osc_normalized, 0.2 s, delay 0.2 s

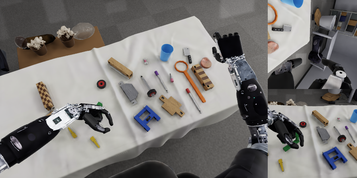R 442 -501 230, 83 -30 -47, 50 5 86, 42, tips 28 8 145, 17 72 142, 2 26 75, -14 30 76, -32 34 79. L 301 7 145, -76 -54 -35, 63 -51 -59, 24, tips -16 25 140, -5 72 136, 6 33 70, 22 35 69, 39 39 69. Camera 125 -7 764, 41 -18 -89, -39 -92 1

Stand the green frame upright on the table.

[0.000, 0.000, 0.000, 0.000, 0.000, 0.000, 0.19, 0.000, 0.000, 0.000, 0.000, 0.000, 0.000, 0.000, 0.000, 0.000, 0.000, 0.000, 0.000, 0.000, 0.000, 0.000, 0.011, -0.172, -0.100, -0.038, -0.329, -0.242, 0.41, 0.000, 0.000, 0.000, 0.000, 0.000, 0.000, 0.000, 0.000, 0.000, 0.000, 0.000, 0.000, 0.000, 0.000, 0.000]
